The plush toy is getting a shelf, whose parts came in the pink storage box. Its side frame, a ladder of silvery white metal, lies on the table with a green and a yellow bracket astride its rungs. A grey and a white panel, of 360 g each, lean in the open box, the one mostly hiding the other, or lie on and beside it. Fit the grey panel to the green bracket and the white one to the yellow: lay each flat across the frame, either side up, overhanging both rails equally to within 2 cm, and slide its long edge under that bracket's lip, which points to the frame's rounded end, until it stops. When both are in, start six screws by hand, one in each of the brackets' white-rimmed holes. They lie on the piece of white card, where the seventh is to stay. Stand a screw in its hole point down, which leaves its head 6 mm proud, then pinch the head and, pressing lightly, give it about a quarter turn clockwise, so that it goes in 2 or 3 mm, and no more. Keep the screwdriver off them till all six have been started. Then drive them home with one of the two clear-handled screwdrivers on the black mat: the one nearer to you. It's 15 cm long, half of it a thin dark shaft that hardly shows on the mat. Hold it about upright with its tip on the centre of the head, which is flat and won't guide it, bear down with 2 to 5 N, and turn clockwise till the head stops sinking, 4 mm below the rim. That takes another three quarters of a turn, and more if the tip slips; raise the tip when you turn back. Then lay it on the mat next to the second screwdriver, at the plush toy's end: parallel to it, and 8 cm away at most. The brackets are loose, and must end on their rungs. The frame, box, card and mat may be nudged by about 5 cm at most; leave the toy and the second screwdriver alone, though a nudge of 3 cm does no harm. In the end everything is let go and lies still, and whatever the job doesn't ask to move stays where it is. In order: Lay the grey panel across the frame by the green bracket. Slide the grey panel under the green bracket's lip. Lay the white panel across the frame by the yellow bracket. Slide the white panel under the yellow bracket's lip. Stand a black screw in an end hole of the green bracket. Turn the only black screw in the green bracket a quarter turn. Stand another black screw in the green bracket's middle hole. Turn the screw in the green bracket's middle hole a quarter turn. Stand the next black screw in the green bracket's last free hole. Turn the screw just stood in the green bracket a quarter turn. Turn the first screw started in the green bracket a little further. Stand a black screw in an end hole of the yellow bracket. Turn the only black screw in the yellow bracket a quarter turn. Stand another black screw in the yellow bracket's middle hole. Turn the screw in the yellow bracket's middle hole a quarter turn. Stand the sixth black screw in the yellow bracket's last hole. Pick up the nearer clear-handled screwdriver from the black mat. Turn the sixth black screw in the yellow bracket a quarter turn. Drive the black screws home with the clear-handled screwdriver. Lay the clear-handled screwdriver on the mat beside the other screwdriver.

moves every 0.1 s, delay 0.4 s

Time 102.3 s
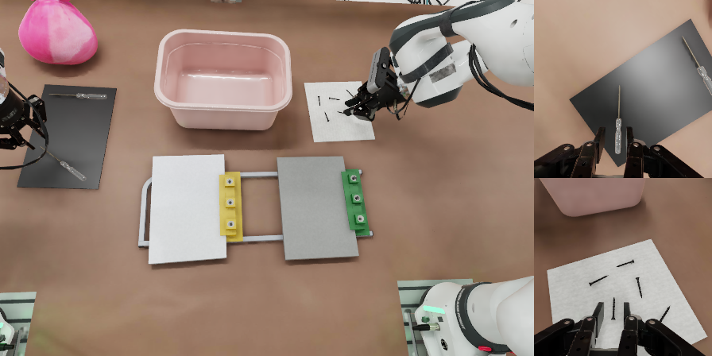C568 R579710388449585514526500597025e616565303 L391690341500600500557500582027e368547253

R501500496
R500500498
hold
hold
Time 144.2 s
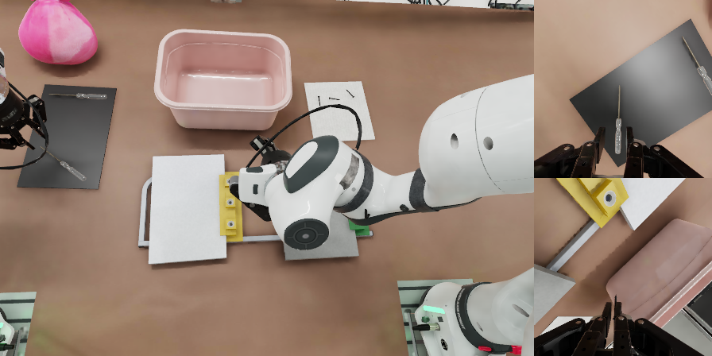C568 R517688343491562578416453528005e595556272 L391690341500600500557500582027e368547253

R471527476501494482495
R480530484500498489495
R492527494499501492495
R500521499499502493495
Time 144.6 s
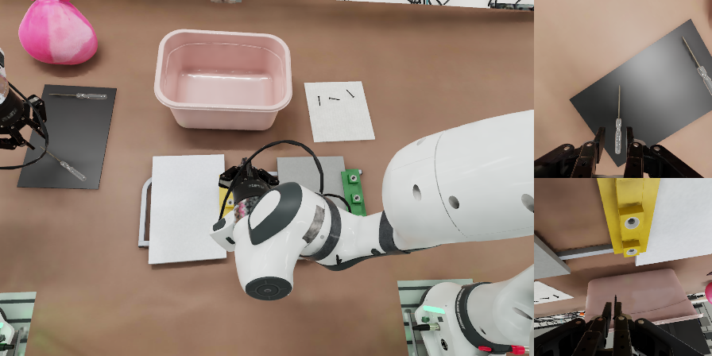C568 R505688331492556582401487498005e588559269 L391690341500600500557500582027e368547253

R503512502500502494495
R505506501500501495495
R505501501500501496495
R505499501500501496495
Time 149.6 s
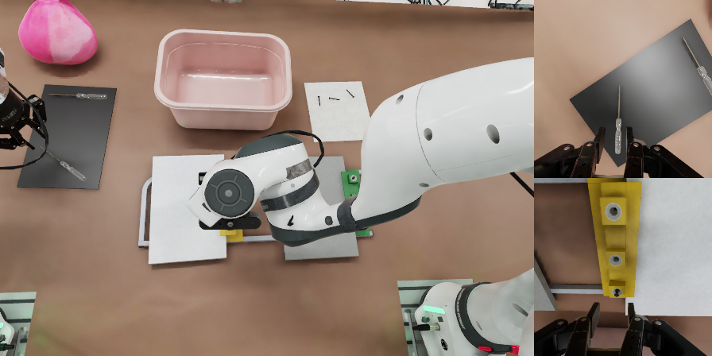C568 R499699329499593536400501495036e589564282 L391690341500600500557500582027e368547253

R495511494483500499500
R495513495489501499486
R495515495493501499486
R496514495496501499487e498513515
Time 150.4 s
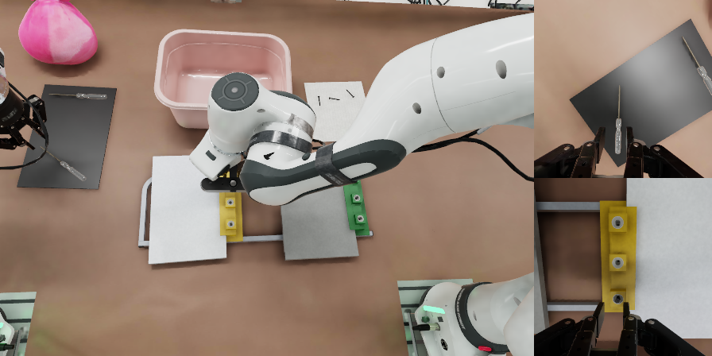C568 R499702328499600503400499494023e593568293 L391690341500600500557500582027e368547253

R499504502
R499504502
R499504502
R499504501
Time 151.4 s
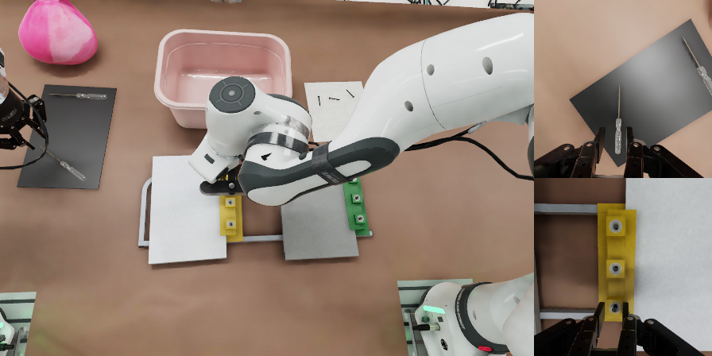C568 R498705327499600500400499493023e592570296 L391690341500600500557500582027e368547253

hold
hold
hold
hold
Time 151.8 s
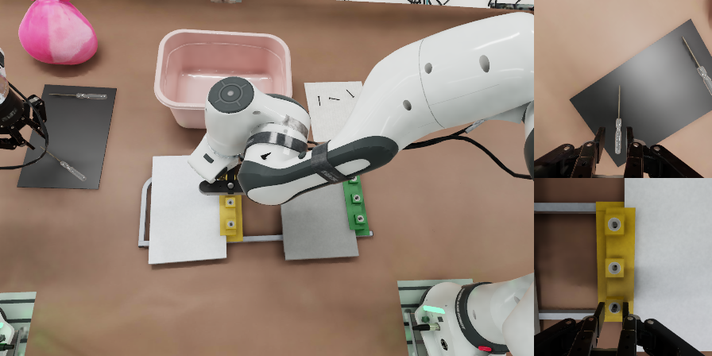C568 R498705327500600500400500494023e592571297 L391690341500600500557500582027e368547253

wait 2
R501499499500500500478
R501499498500500500478
R501501498500500500478
R501502498500500500492
R501503498500515500495
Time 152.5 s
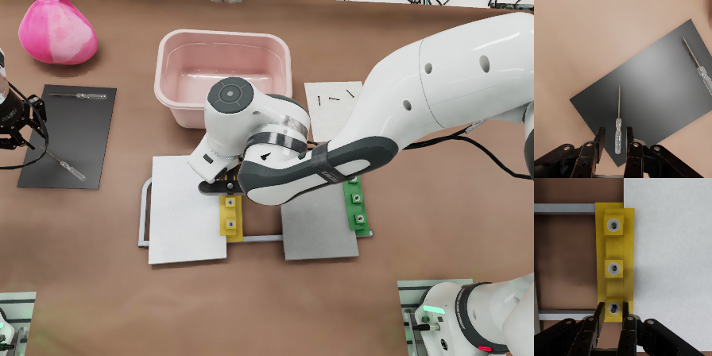C568 R498705327500600500400500494023e592571297 L391690341500600500557500582027e368547253

R501504498500529500495
R501505498500549500495
R501505498500563500495
R501505498499574501495
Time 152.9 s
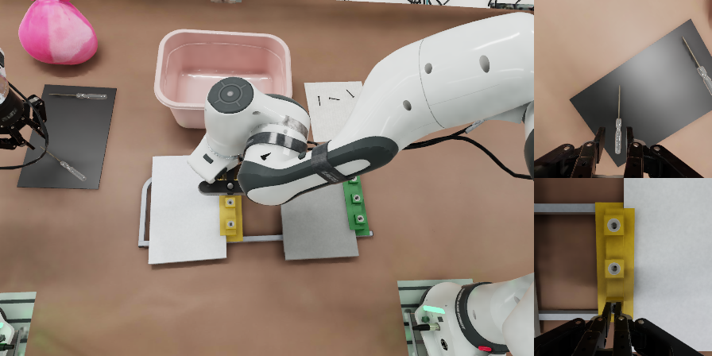C568 R498705327500600500400500496006e592571297 L391690341500600500557500582027e368547253

R501505498499578502495
R500505498499580502495
R500506498499580503495
R500506498499570503495
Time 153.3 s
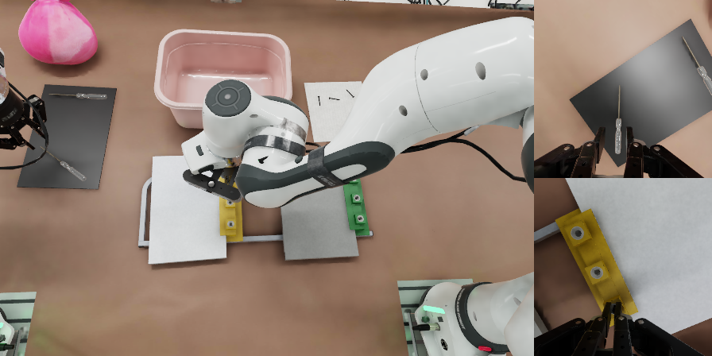C568 R498706327501600501411500545006e590570294 L391690341500600500557500582027e368547253

R499506498499560503495
R499506499499541503495
R499506499499526503495
R499504499498513503495
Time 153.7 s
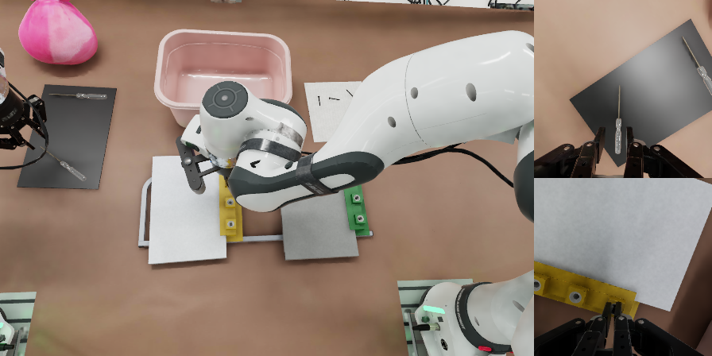C568 R499706327502600501473499596006e587569289 L391690341500600500557500582027e368547253

R499502499498507503495
R499502499498504503520
R499501499499503503520
R499499499499503503520
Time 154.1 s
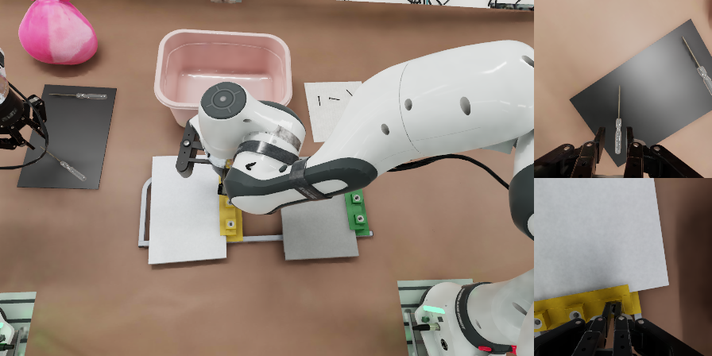C568 R499706327503600501514498599006e585569286 L391690341500600500557500582027e368547253

R499498498499503502510
R499494498499502502500
R500491498499502502500
R500491498499502502500
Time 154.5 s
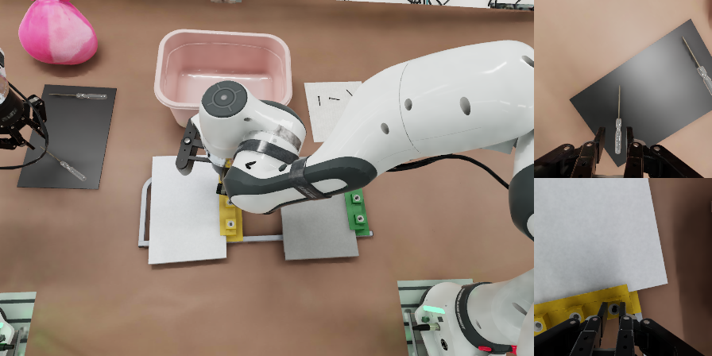C568 R499706327502600501517499599026e585569286 L391690341500600500557500582027e368547253

R500491498499502502500
R500493498498502502500
R501494497498502502500
R501495497
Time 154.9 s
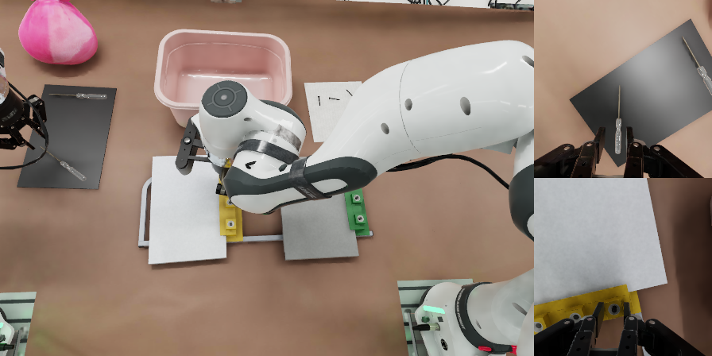C568 R499705327502600501517499598025e585569286 L391690341500600500557500582027e368547253

R502495498
R503496499
R503498498
R503500498
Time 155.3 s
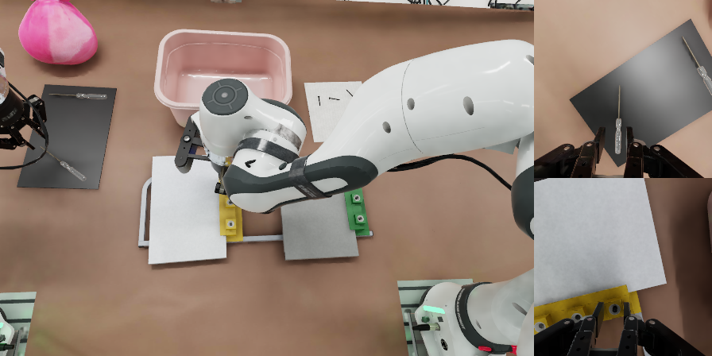C568 R498704327501600500520500598025e585568286 L391690341500600500557500582027e368547253

R502501499
hold
hold
hold
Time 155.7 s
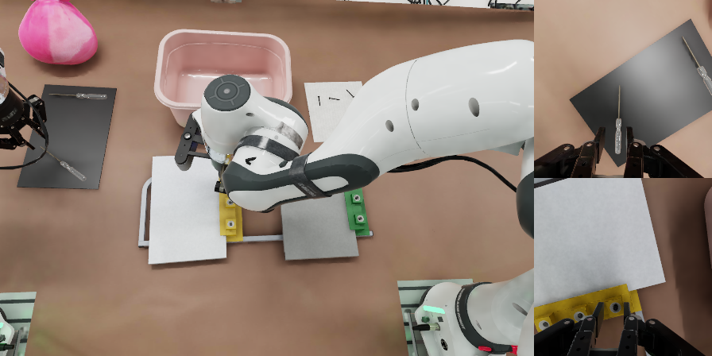C568 R498703327500600500520500598025e586567285 L391690341500600500557500582027e368547253

hold
hold
hold
hold
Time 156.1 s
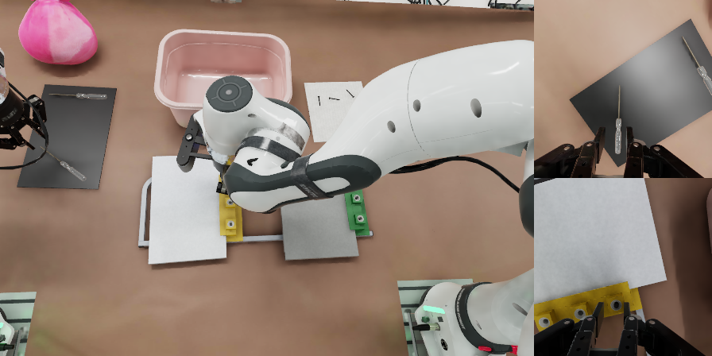C568 R499703327500600499519500598025e586567285 L391690341500600500557500582027e368547253

R509488500500501500500
R518475499500503499500
R542465502500517497500
R563459504500530495500
R581461510502547492500
R589467513503557490500
R588475517504565490500
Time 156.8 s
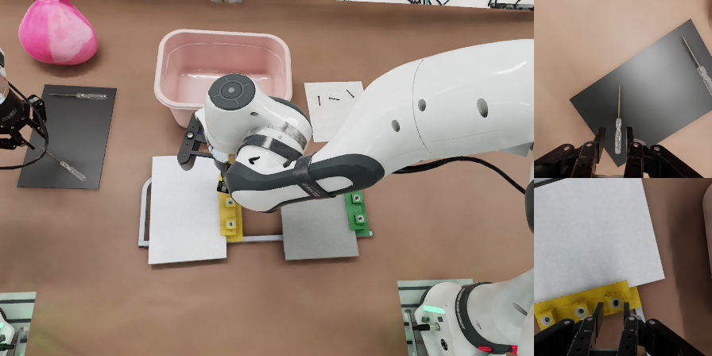C568 R500701327500600499521501598025e588565283 L391690341500600500557500582027e368547253

R583483521505570489500
R575490528508572489500
R569495535510572488500
R562499543512572487500
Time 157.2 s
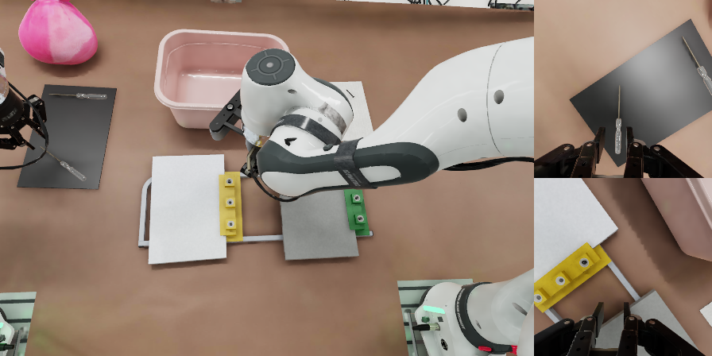C568 R525690332508600500568495573025e599556277 L391690341500600500557500582027e368547253

R559502550514571486500
R553505558517570485500
R547508566519570484500
R539515575520569483500
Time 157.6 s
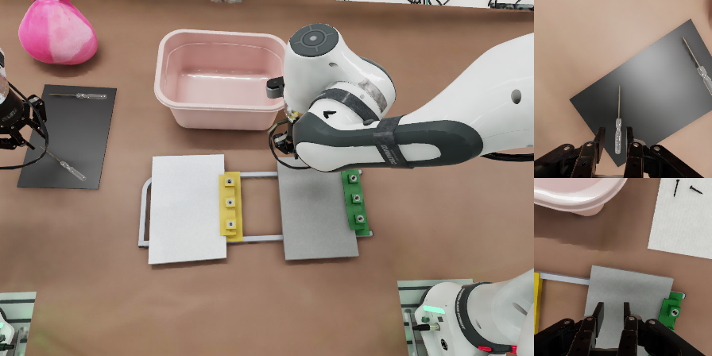C568 R544687339515599497598486515025e605553275 L391690341500600500557500582027e368547253

R534521582521568482500
R528528588522564482500
R524533592522560482500
R516536587520550484500
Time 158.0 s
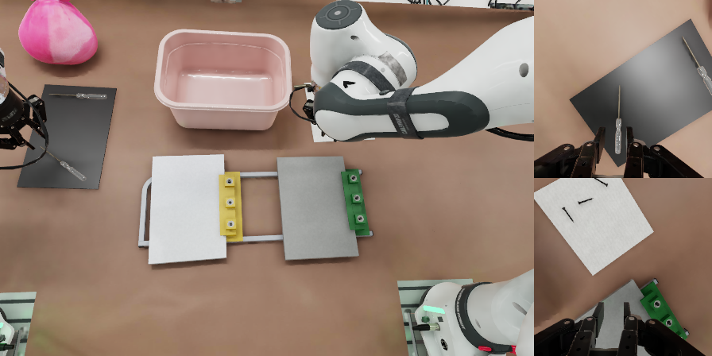C568 R562687355524597496573479435025e605555280 L391690341500600500557500582027e368547253

R510537581517541485500
R503537567511527489500
R499537557506517492500
R498535542503509495500
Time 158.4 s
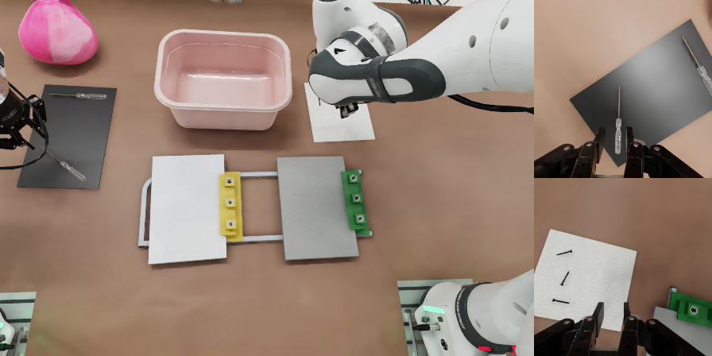C568 R570693375532595496524488404025e598563290 L391690341500600500557500582027e368547253

R498532531502506496500
R499525520501504496500
R499519512501504497500
R499512508501504497500
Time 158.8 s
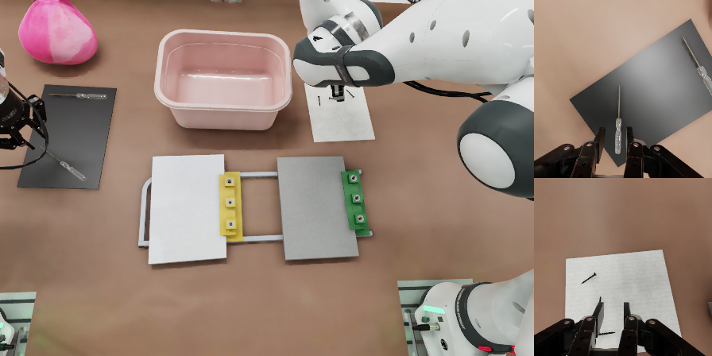C568 R572702392539592497497498400025e589577301 L391690341500600500557500582027e368547253

R499508507501504498500
R500506506501503498500
R500506506501503498500
R501507506501503498500
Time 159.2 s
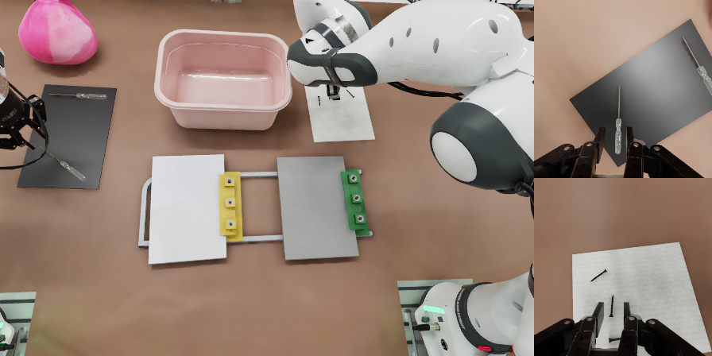C568 R572709397540592497496499400025e587584305 L391690341500600500557500582027e368547253

R501507506501503498500
R501506505500503498500
R501506504
R500504503
R500502502
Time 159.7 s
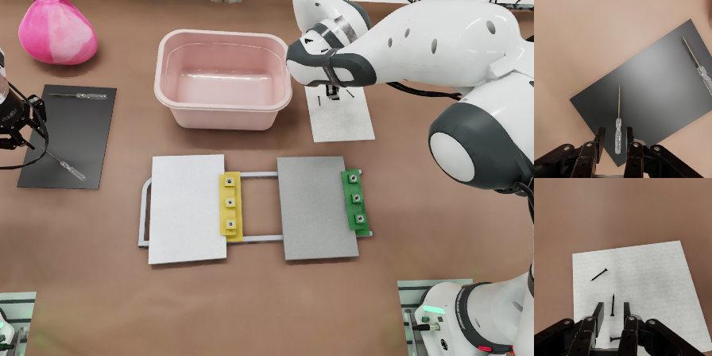C568 R571709398540592497494500400025e586585306 L391690341500600500557500582027e368547253

hold
R500497499
R501497499
R501497499
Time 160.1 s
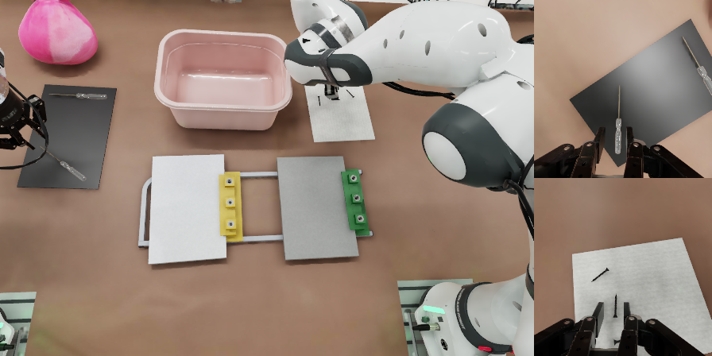C568 R571711399541591496492499400025e586587307 L391690341500600500557500582027e368547253

R501497499
R502497499
R501498499
R501498499
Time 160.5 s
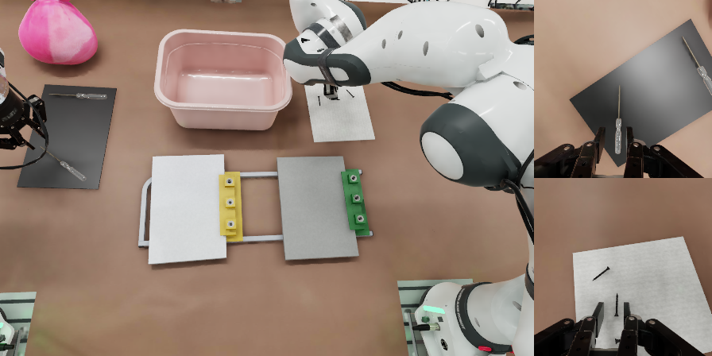C568 R571711399541591496492499400025e586588307 L391690341500600500557500582027e368547253

R501497499
R502500498
R502504498
R502507498
R502510498
R502511498
R502513498
R502513499
R502513500
R502512500
R501512501
R501511502
R501510502
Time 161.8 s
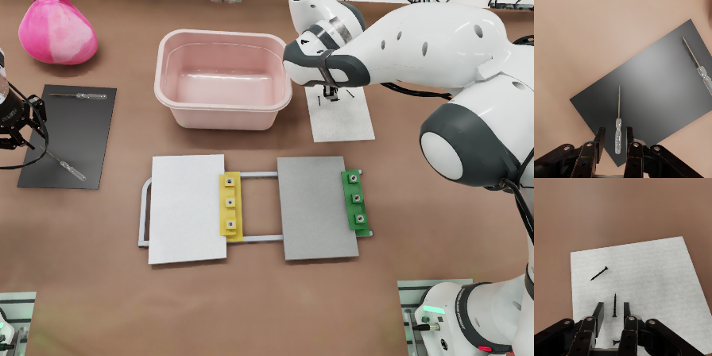C568 R571712398541591495492498400025e586588308 L391690341500600500557500582027e368547253

R501509502
R500509502
R500509502
R500508502
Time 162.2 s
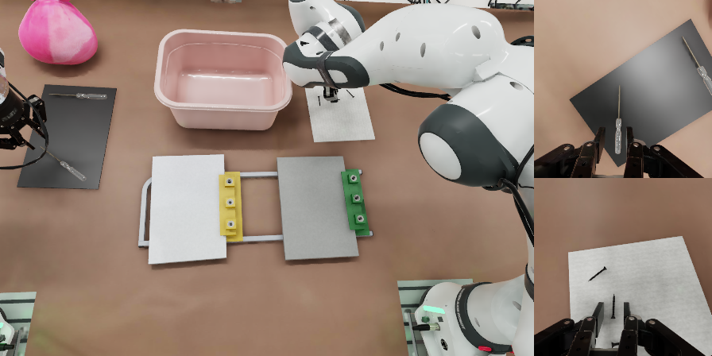C568 R572713398542591495492498400025e586589308 L391690341500600500557500582027e368547253

R501506501
R501503500
hold
hold
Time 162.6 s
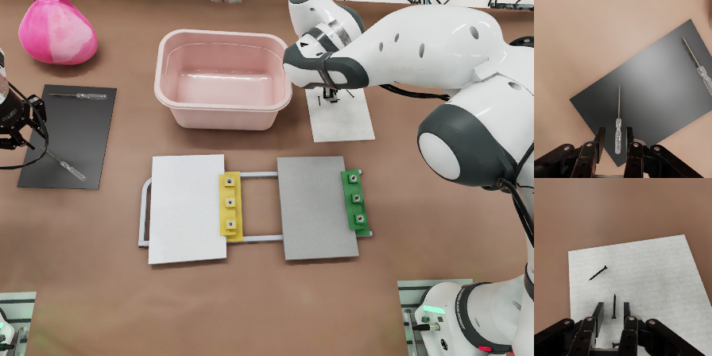C568 R571715398541591496492499400025e586589308 L391690341500600500557500582027e368547253

hold
R500499500501500499475
R500500500501500499475
R500500500500500500475
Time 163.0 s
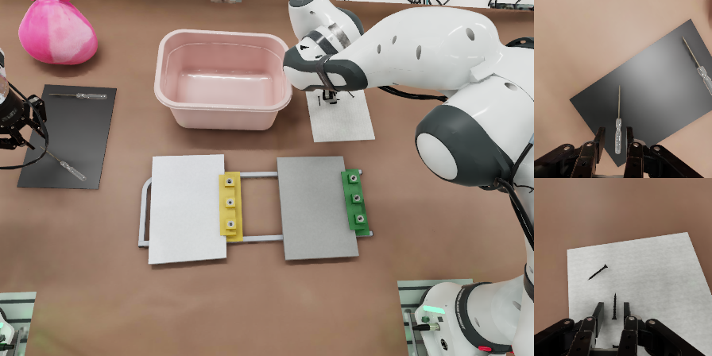C568 R572716398541591496492499400025e585590308 L391690341500600500557500582027e368547253

R500501498500500500490
R500500498500500500495
R500500498500500500495
R500489496500500500495
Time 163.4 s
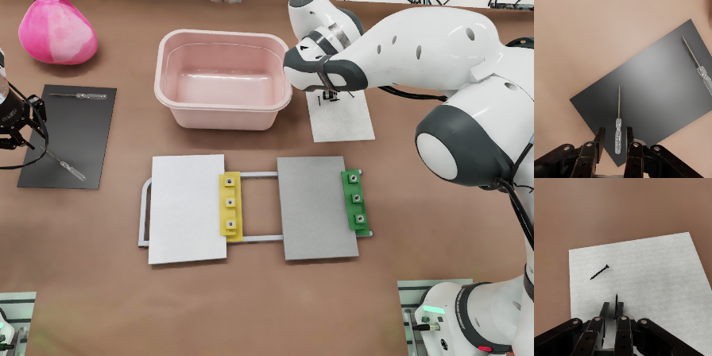C568 R572715399541591497492500400008e585590308 L391690341500600500557500582027e368547253

R500478493
R498460480498492500495
R497444467497484500495
R493438449492465500495
R491439436489449500495
R489449429486438498495
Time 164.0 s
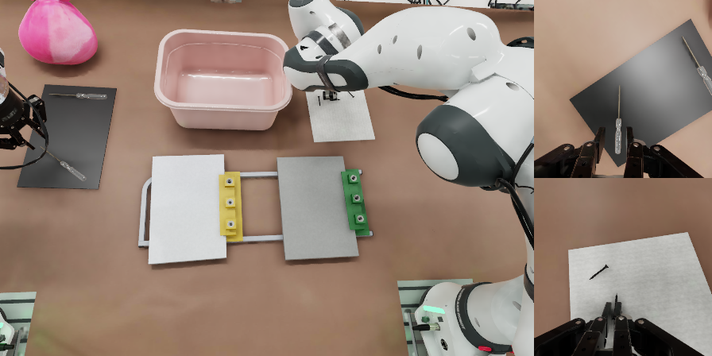C568 R571714398541591497493500400006e586588307 L391690341500600500557500582027e368547253

R488458427485433496495
R487467432484431493495
R486473439485431490495
R484477446486432486495
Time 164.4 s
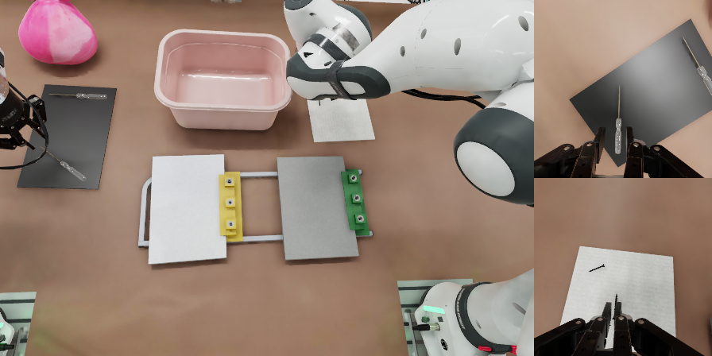C568 R567698386543590509535492407006e590572295 L391690341500600500557500582027e368547253

R483479451487432483495
R480480455487433479495
R478481458488434476495
R476481461489436473495
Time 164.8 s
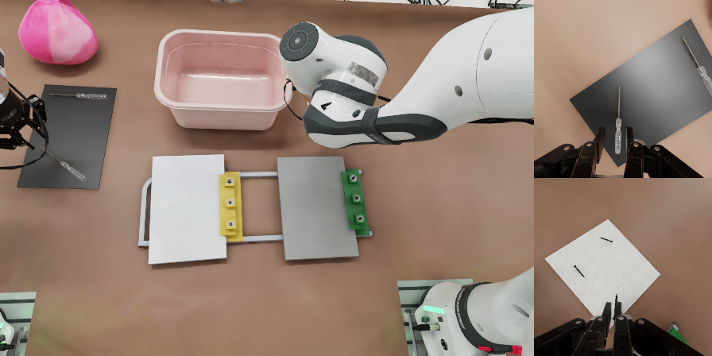C568 R562691369540589523581477447006e597559282 L391690341500600500557500582027e368547253

R475482464490437470495
R474483466490439466495
R474482467492440463495
R471483469493442460495
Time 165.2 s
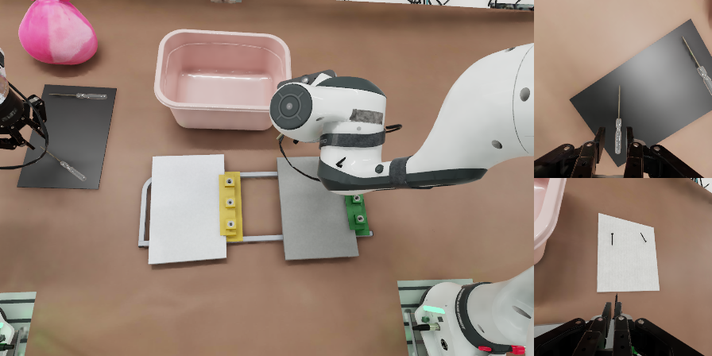C568 R554688352536583541585452522006e601553273 L391690341500600500557500582027e368547253

R469484470494444458495
R465485471494446454495
R462488472495448452495
R455494473496450449495
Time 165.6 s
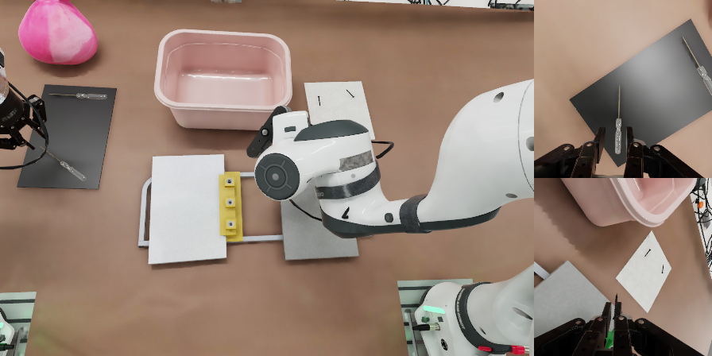C568 R546687342533577554542436565006e601552268 L391690341500600500557500582027e368547253

R448498475497452447495
R440504476497456447495
R434508477498460447495
R431513479499468452495
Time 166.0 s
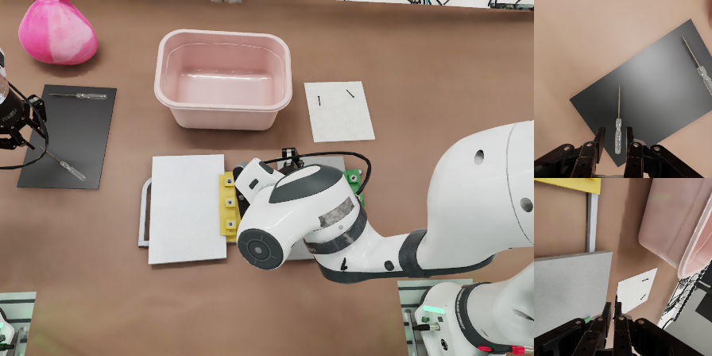C568 R537684330530567568470439573006e598553264 L391690341500600500557500582027e368547253

R429517481500474457495
R434523486500485471495
R440526490501493483495
R455526498501498491495
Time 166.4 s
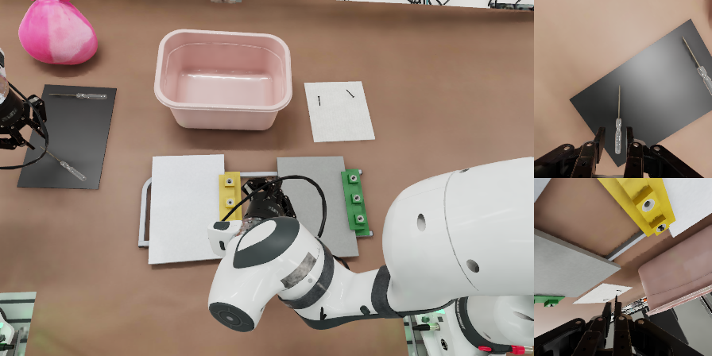C568 R521684318525553581412477542006e585560261 L391690341500600500557500582027e368547253

R467524502501500495495
R479518505501501496495
R486511506501501496495
R490504506501501497495
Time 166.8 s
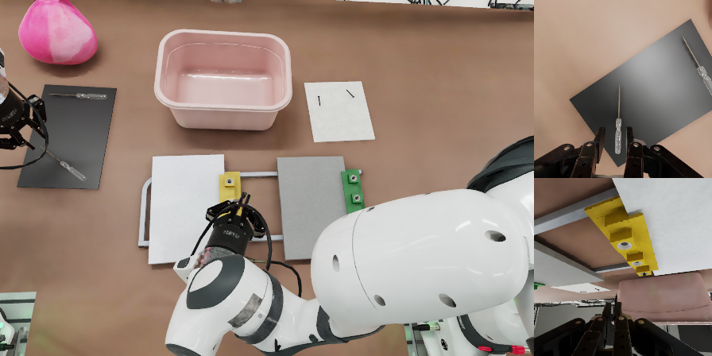C568 R505692312524548585404497529006e572571261 L391690341500600500557500582027e368547253

R492500506502501497495
R492497506502501497495
R493496506502501497495
R492496506
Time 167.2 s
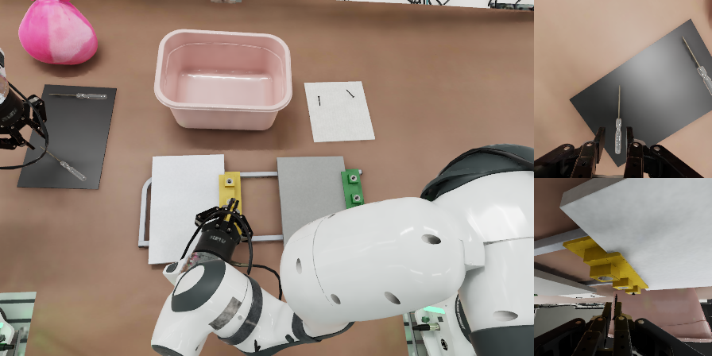C568 R502698312525548584404498529006e567577261 L391690341500600500557500582027e368547253

R493496506
R493496505
R493498504
R495500503
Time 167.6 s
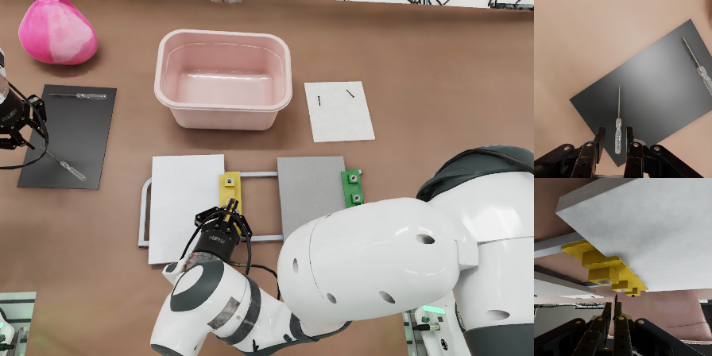C568 R501699312525548584404499529006e566578261 L391690341500600500557500582027e368547253

R497501501
hold
hold
R501498499
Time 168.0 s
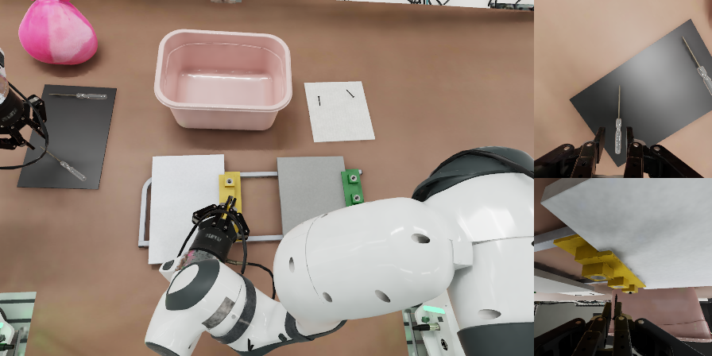C568 R500698313526546585404500530006e565579262 L391690341500600500557500582027e368547253

R502498500
R502498500
R502498500
R502498500
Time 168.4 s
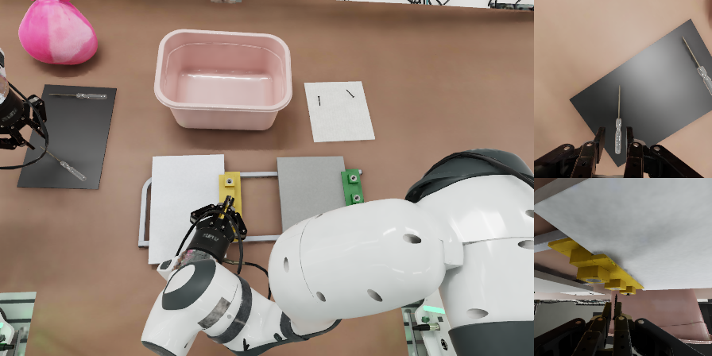C568 R499699313527546585405501530006e564580262 L391690341500600500557500582027e368547253

R502498500
R502498500
R502501500
R502504500
R502506500
R502509500
R502511500
R502514500
R501515500
R500515500
R499513500
R498512500
R497510500500500502530
R497509500500500503530
R497507500500500503530
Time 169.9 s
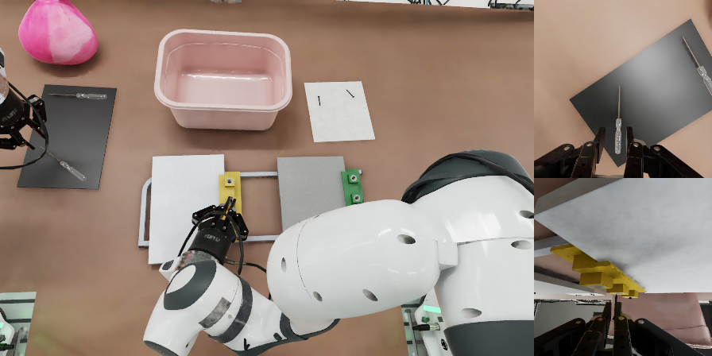C568 R500700313527545585405502530006e564581262 L391690341500600500557500582027e368547253

R497506500500500503520
R497500500500500502507
R497495500
R498494501490500505500
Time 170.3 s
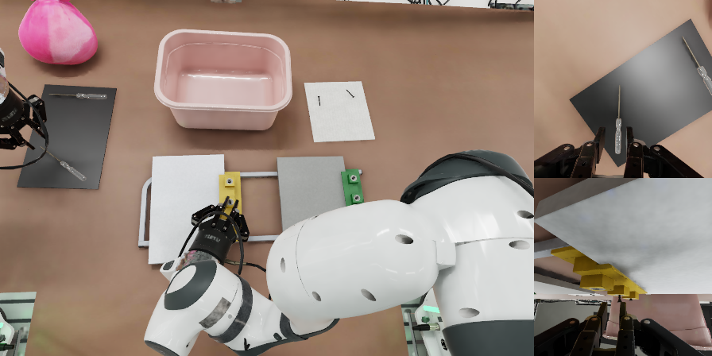C568 R500701313527545585405502530029e563581262 L391690341500600500557500582027e368547253

R498494501479500509500
R501494502465500512500
R509491503455501514500
R514488502452501515500
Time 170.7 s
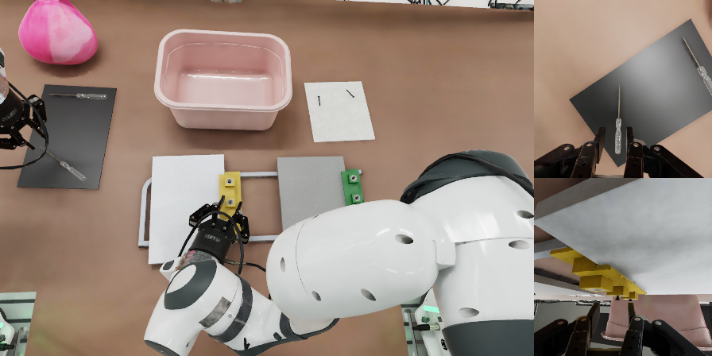C568 R500701313527546585405502530036e564581263 L391690341500600500557500582027e368547253

R516487500452501516500
R516492496457500514500
R513497491461500513500
R509502488467500511500
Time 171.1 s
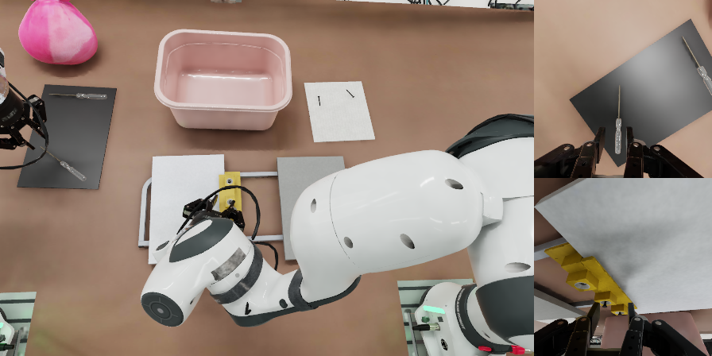C568 R496703314520574564404501529036e572573270 L391690341500600500557500582027e368547253

R505504486472500510500
R502502487479501507500
R500502488484501506500
R497506488490501504486
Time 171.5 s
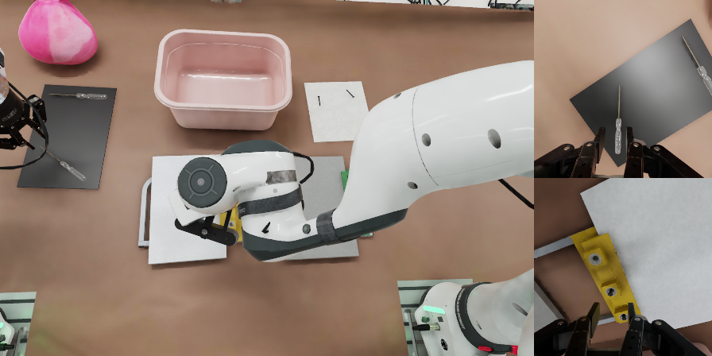C568 R499700317508597525404501529036e587564281 L391690341500600500557500582027e368547253

R496510489493501503486
R497512489495501502487
R497511490496501502500
R497508492497501502500
